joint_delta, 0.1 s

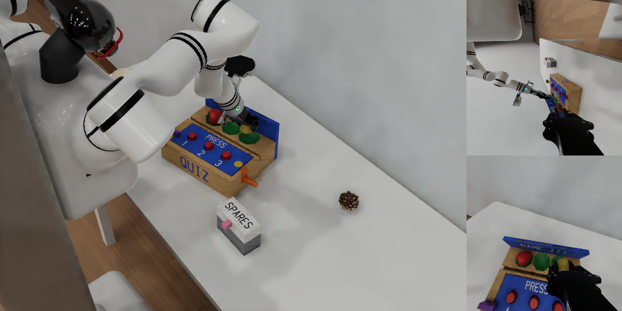R joints 106 98 -20 76 57 -24 -66, 450 4 123, 51 18 -84, 34 -94 0, 32. L joints 9 -88 103 43 38 89 53, 245 250 162, 54 -81 -23, 1 29 -96, 17. Camera -260 -773 1032, 46 55 -70, 76 -65 0

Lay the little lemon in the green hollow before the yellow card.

R483516496478490505500468 L500500500500500500500501
